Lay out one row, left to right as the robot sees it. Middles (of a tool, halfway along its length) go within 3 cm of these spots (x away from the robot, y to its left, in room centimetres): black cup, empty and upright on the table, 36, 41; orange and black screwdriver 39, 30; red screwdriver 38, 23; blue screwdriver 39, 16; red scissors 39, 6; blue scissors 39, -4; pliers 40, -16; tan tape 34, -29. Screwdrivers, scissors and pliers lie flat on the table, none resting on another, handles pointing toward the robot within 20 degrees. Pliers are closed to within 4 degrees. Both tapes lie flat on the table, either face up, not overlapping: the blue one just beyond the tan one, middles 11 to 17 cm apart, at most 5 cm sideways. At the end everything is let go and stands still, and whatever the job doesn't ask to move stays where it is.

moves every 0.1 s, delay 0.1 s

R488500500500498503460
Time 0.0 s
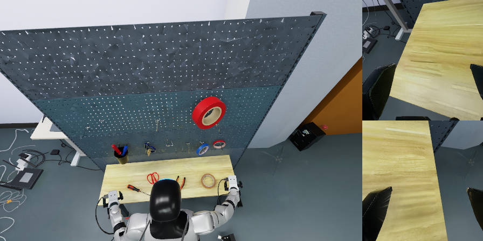C550 R589784347521564574597476494082e548730289 L380779323452549572587533536082e429738258

R475500500501496507461
R462500502501494510475
R457498504500493511493
R457497504499493510500
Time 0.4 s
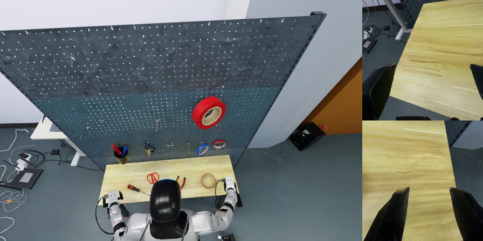C550 R580785346512566574599483499044e547732283 L380779323452549572587533536082e429738258

R457497502497494509500
R457498500496494508500
R458498499495494507500
R457499498493494506500
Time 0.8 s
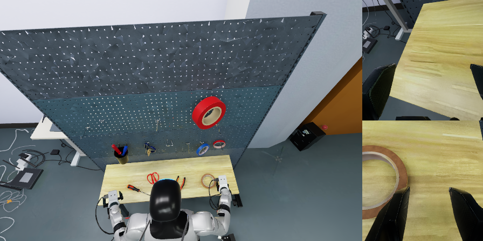C550 R566785347500569572599493507043e546734278 L380779323452549572587533536082e429738258

R457499496490495505500
R458499495489495504500
R473500495493497502500
R476499497494497502500
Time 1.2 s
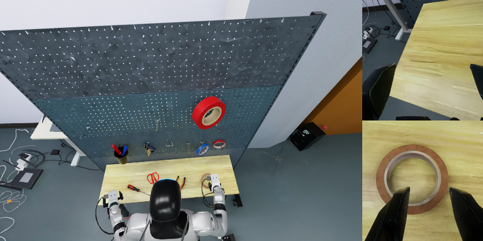C550 R552785346491577564599499515043e544735277 L380779323452549572587533536082e429738258

R476499498494498502500
R474499497492498502500
R477499497493498502500
R482499498495498501500
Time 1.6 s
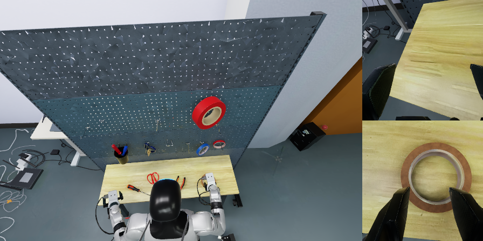C550 R544785345488581557598501518043e543736278 L380779323452549572587533536082e429738258

R487499498497499501500
R489499499498499501500
R490499500498499501500
R489499500497499501500
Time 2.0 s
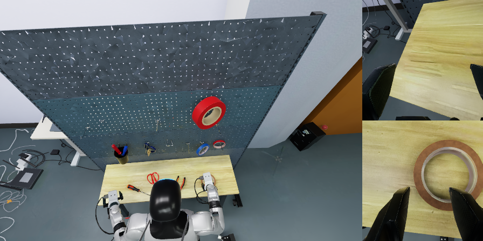C550 R541785344487584553598502520043e542736280 L380779323452549572587533536082e429738258

R489498500497499501500
R488499499497499501500
R490499500
R493499500
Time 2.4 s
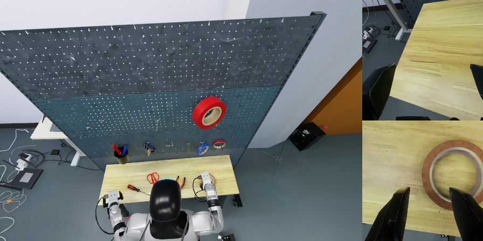C550 R538785344487586550598503521043e541737281 L380779323452549572587533536082e429738258

R496498501
R496498501
R497499501
R497499501
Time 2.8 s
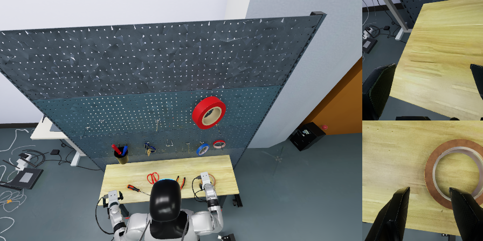C550 R537785344486586549598503521043e541737281 L380779323452549572587533536082e429738258

R498499501
R499499501
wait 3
R502510504
R503519507
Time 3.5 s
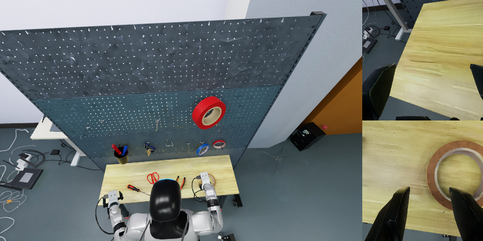C550 R536785344486586550598504521043e540737282 L380779323452549572587533536082e429738258

R504520505
R503518504
R501516505
R500515506
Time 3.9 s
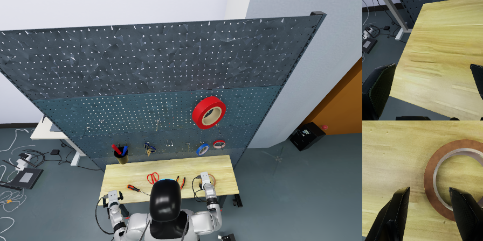C550 R537790346485585550598505520043e539737284 L380779323452549572587533536082e429738258

R501514504
R502511503
R501510503
R500509503
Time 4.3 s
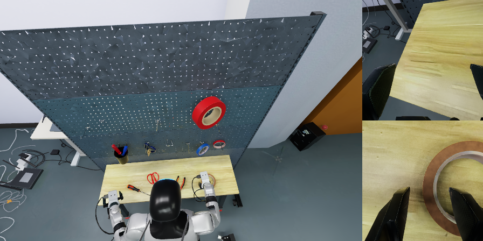C550 R537794348485585550598505520043e538737287 L380779323452549572587533536082e429738258

R499510503
R500509502
R500507501499499500460
R500504499499499500460
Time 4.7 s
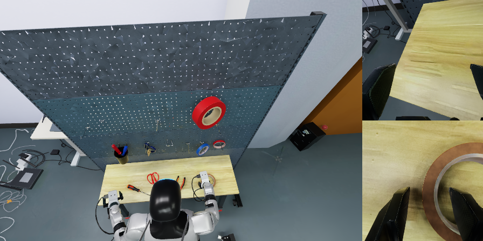C550 R537797350486585550598505520035e536737289 L380779323452549572587533536082e429738258

R500502499499499500473
R501502498499499499483
R500502498499499499483
R501502498499499499483
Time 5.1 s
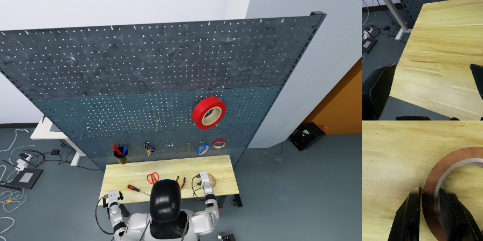C550 R536797350485585550598505520019e536737290 L380779323452549572587533536082e429738258

R501502498
R501502498
R501502498
R501502498
R501501498
R501501498
R501501498
R500501498
R500501498
hold
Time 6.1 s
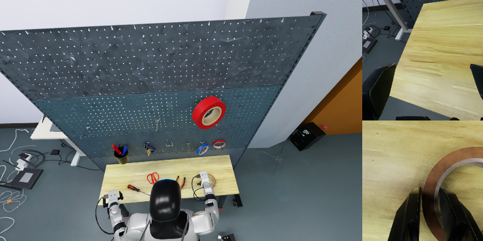C550 R536797350485585550598505521019e536737290 L380779323452549572587533536082e429738258

hold
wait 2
R501489498
R501476498
R505476488
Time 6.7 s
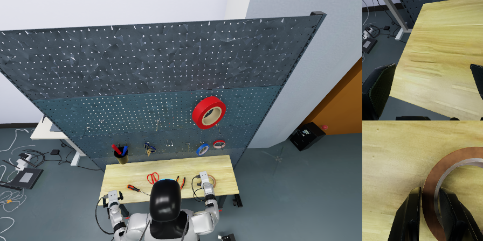C550 R537796348486587547598505521019e537737288 L380779323452549572587533536082e429738258

R509478486504500501490
R510484484505500501490
R505486495505500501490
R503493500505500501490
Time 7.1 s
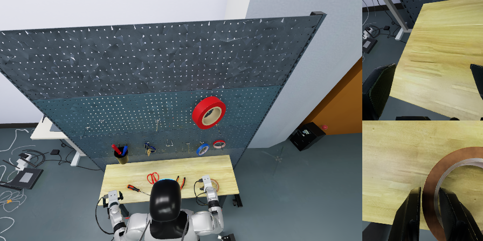C550 R540792340487588546598504521019e541737280 L380779323452549572587533536082e429738258

R504500501504500501490
R505503499504500501490
R504503500504500501490
R503501502504500500490
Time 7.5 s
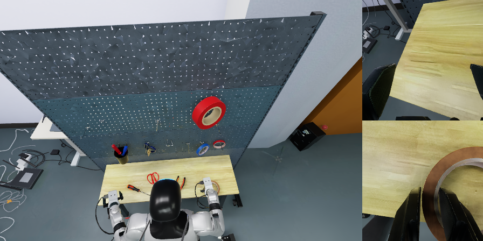C550 R541794337486587547598505520019e541737277 L380779323452549572587533536082e429738258

R502501505504500500490
R501503506503500500490
R500505506
R499504507503499500490
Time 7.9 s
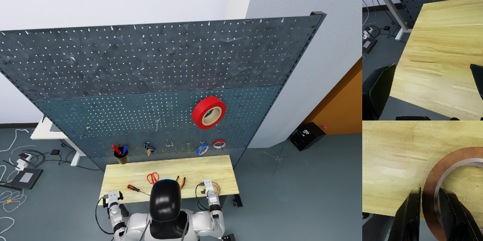C550 R542796336486587547598505520019e541737276 L380779323452549572587533536082e429738258

R499501508504499501490
R499500506
R499499504
R499499503
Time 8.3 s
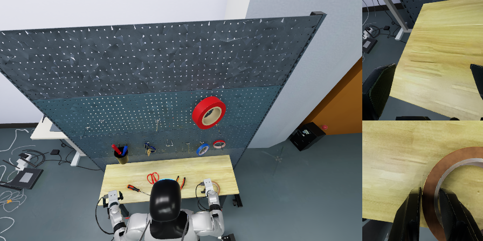C550 R542797337485586549598505521019e541737277 L380779323452549572587533536082e429738258

R499499502
R499499502
R499500502
R499500502
R499500502
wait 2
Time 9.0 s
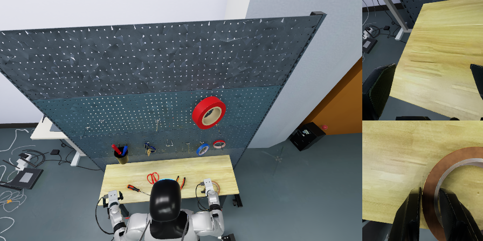C550 R542797338485585550598505521019e541737277 L380779323452549572587533536082e429738258

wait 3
R499499501500500500516
R499499501500500500516
R499499501500500500513
R500497504
R500497504
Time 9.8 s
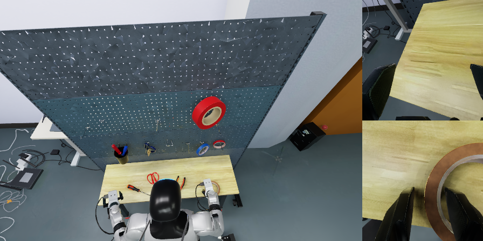C550 R542797337485586549598505521033e541737277 L380779323452549572587533536082e429738258

R501498503
R500498503
R502490498
R505483493
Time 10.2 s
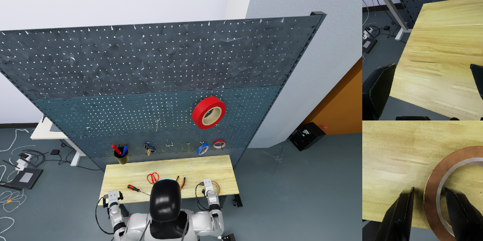C550 R542797338485586549598505521033e541737277 L380779323452549572587533536082e429738258

R507477488
R506475487
R501475489500496498540
R497476491500492495540
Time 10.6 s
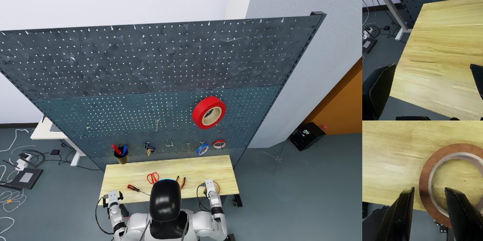C550 R544789334486586550598503522040e544735272 L380779323452549572587533536082e429738258

R490484495499487491535
R484492498498484488516
R483498500498482486506
R485499501498482485500
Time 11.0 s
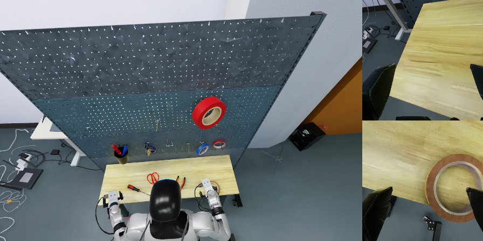C550 R540783334487587548593493537081e547733272 L380779323452549572587533536082e429738258

R485500501498482485500
R485500500497482485500
R486500500498481485500
R487500500497481486500
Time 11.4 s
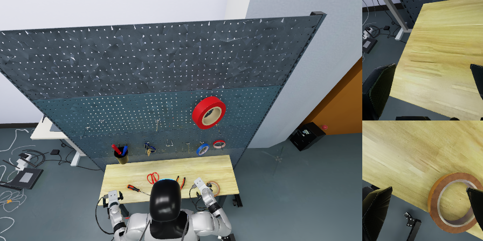C550 R534782336492589544579479557081e548732278 L380779323452549572587533536082e429738258

R487500500497481486500
R486500500497481486500
R486501499497481486500
R487501500497481487500
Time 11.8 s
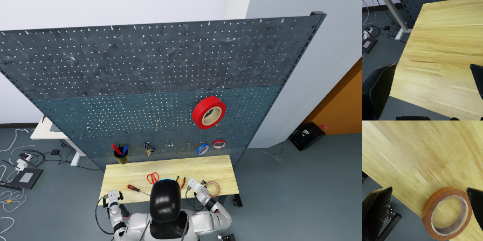C550 R528780338495591542562470573081e549730285 L380779323452549572587533536082e429738258

R488501500497481487500
R489501500497481487500
R489502500496481486500
R490502500496481486500
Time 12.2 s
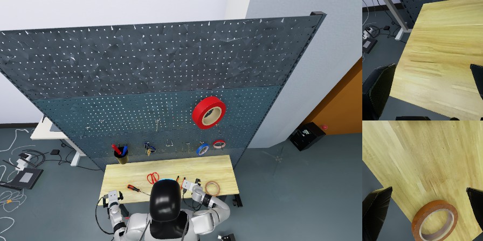C550 R520779340498592538534465587081e547727295 L380779323452549572587533536082e429738258

R491502501496481487500
R490503501496481488500
R490503501496481488500
R489503501497481488500
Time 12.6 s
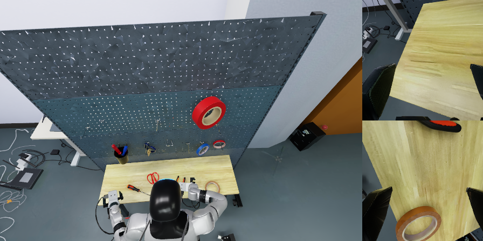C550 R515779341503594535507465594081e544724303 L380779323452549572587533536082e429738258

R488502502497480489500
R489502503497480489500
R490502504497480489500
R489502503497480490500
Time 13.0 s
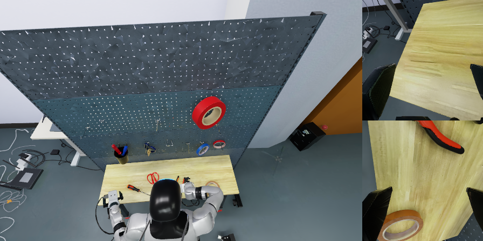C550 R509779342506595532479470593081e539720310 L380779323452549572587533536082e429738258

R489502504497480490500
R488501505497479490500
R488501506498479490500
R489501506498479491500
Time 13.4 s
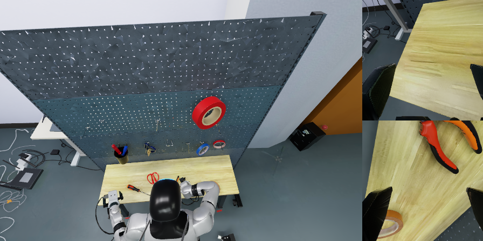C550 R503780342507595530456476586081e535716315 L380779323452549572587533536082e429738258

R490501506497480491500
R489500507498479491500
R488500507498479492500
R488500508498479492500
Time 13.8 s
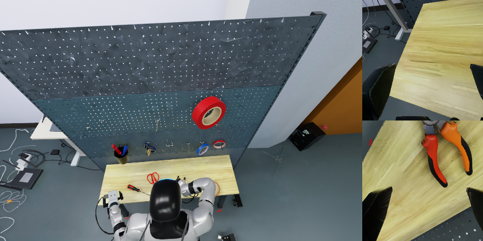C550 R497781343509596528430486570081e529713319 L380779323452549572587533536082e429738258

R488499508498480492500
R490499508498482493500
R493499507499487495500
R494499508500488496500
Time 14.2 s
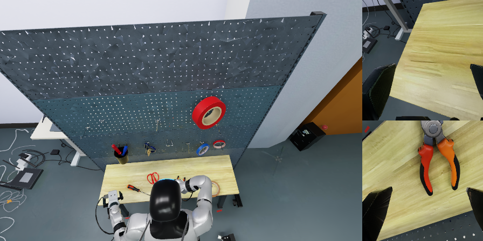C550 R492782342510596526414495551081e524711321 L380779323452549572587533536082e429738258

R493498508500488496500
R492497509500487495500
R495497508501492497500
R496497508501494497500
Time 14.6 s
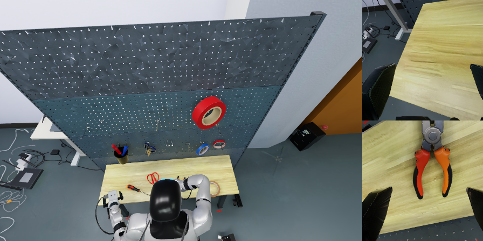C550 R489782342510596524407500537081e522710321 L380779323452549572587533536082e429738258

R496497508501494497500
R497497510502496498500
R498497509
R499496508
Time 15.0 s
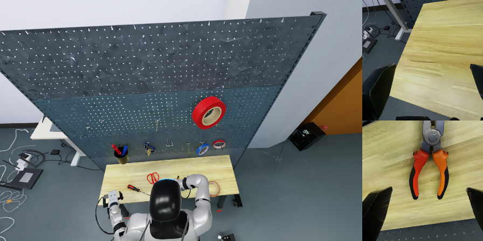C550 R488783342511597524405503530081e520709322 L380779323452549572587533536082e429738258

R499496507
R499496508
R499497507
R499498505
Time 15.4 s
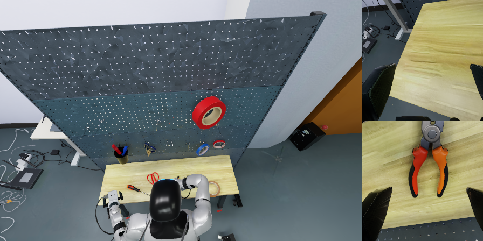C550 R488782343511596525405503531081e520709322 L380779323452549572587533536082e429738258

R499499502
hold
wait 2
R499511499
R498521499
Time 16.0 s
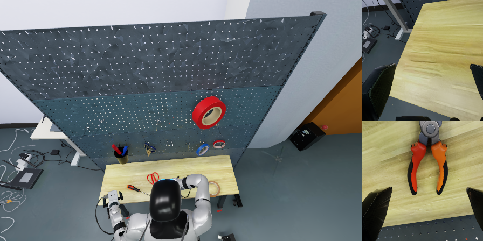C550 R488782344511596526405502531081e520709321 L380779323452549572587533536082e429738258

R500520499
R504518502
R504517503
R504518502500500499500
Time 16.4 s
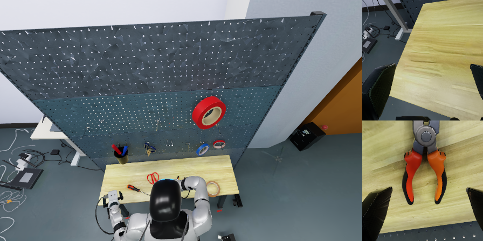C550 R486788344510596527405501531081e517714320 L380779323452549572587533536082e429738258

R505515502
R505512501
R504511500
R504511500
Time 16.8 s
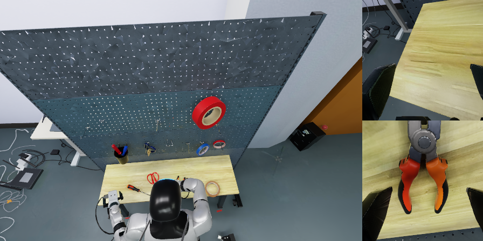C550 R486792345510596527405501531081e515717318 L380779323452549572587533536082e429738258

R504511501
R504511500
R504508499500499499460
R505505499500499499460
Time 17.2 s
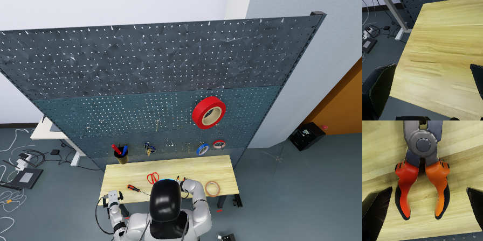C550 R487795346510596527405501531075e513719316 L380779323452549572587533536082e429738258

R503503498500499499460
R503503497499500499460
R503503497499500499460
R503503497499500499460
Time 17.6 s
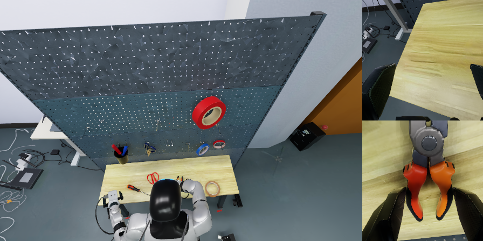C550 R487795346510596528405501531051e513719316 L380779323452549572587533536082e429738258

R503503498
R503503498
R502503498
R502503498
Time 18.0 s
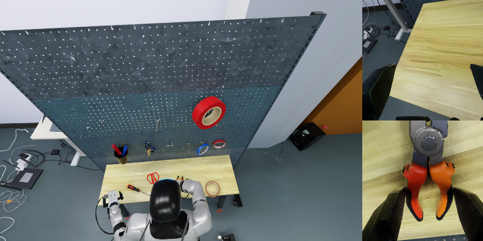C550 R487795346510596528405501531051e513719316 L380779323452549572587533536082e429738258

R503502498
R503503498
R502503498
R503503498
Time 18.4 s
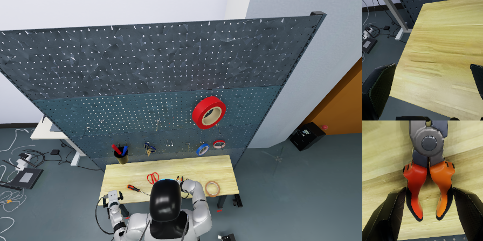C550 R487795346510596528405502531051e513719316 L380779323452549572587533536082e429738258

R503503498
R502503498
R503503498
R503503498
R503503498
R503490498
R503477497
R501470497499505504490
R497469500500510510490
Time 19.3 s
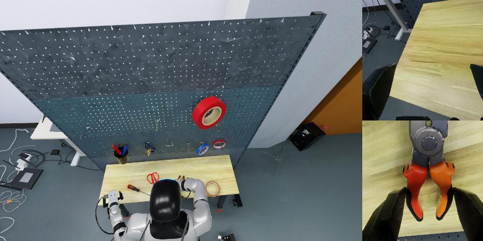C550 R489792346512596527405503531051e517717318 L380779323452549572587533536082e429738258

R498480500500515513490
R501487503500518515490
R498492503500519516490
R501492504499520516490
